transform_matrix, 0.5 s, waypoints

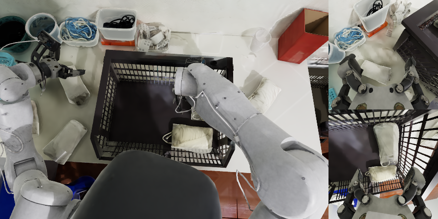R 472 -51 172, 24 -12 -96, 15 -98 15, 119. L 459 447 211, 76 -30 -58, -37 -93 0, 120. Camera 170 -13 923, 28 9 -96, 30 -95 0
right matrix: 0.960 0.147 0.238 0.472 0.178 -0.977 -0.115 -0.051 0.215 0.153 -0.964 0.172; gripper: 0.119
left matrix: 0.541 -0.370 0.755 0.459 -0.212 -0.929 -0.303 0.447 0.814 0.004 -0.581 0.211; gripper: 0.120

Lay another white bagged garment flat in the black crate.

right matrix: 0.965 -0.003 0.263 0.510 0.031 -0.992 -0.124 -0.102 0.261 0.128 -0.957 0.243; gripper: 0.120
